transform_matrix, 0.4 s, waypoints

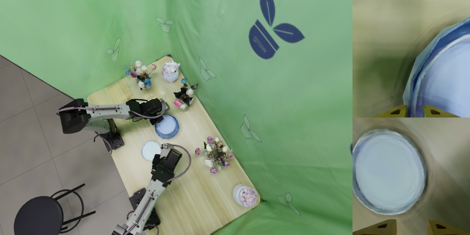R 188 -38 90, -4 41 -91, 71 -63 -32, 21. L 291 172 40, 43 -15 -89, 7 -98 20, 9. Camera 251 -92 1035, 11 21 -97, 88 -47 0
right matrix: 0.703 0.710 -0.036 0.188 0.657 -0.630 0.415 -0.038 0.272 -0.315 -0.909 0.090; gripper: 0.021
left matrix: 0.899 0.070 0.433 0.291 0.148 -0.978 -0.148 0.172 0.413 0.197 -0.889 0.040; gripper: 0.009

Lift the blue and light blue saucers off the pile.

right matrix: 0.703 0.711 -0.035 0.188 0.657 -0.629 0.415 -0.038 0.273 -0.315 -0.909 0.090; gripper: 0.022
left matrix: 0.885 0.118 0.450 0.278 0.216 -0.961 -0.173 0.191 0.412 0.250 -0.876 0.086; gripper: 0.000
